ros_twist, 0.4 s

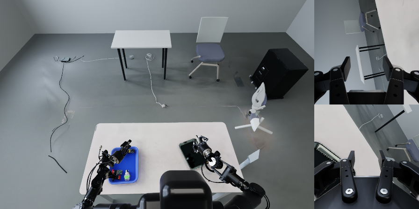R 512 -216 175, 84 28 -46, 53 -53 66, 45. L 452 279 200, 84 -46 -28, -22 18 -96, 59. Camera -44 71 1294, 62 1 -78, 2 -100 0

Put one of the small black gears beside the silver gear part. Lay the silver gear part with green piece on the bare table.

right_twist: {linear: {x: -0.079, y: -0.008, z: -0.052}, angular: {x: 0.11, y: 0.65, z: -0.14}}
right_gripper: {position: 0.045}
left_twist: {linear: {x: -0.101, y: 0.030, z: -0.007}, angular: {x: 0.59, y: 0.26, z: -0.32}}
left_gripper: {position: 0.058}
